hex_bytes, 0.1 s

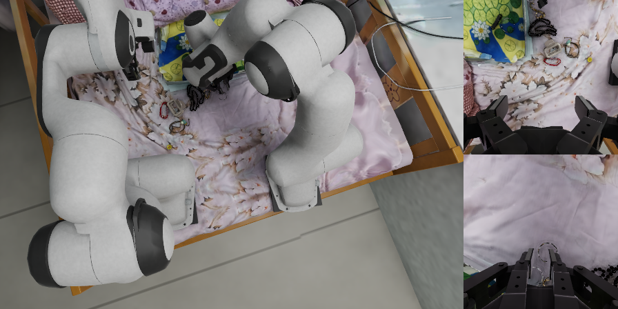R -31 1159 431, 22 93 -28, -80 1 -59, 19. L -270 875 402, -2 100 -1, 12 -1 -99, 85. Camera 1214, 0 99 16, 100 0 0

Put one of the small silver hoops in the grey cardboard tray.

8027FE8207FB7FB7F8C54800800800800800800004
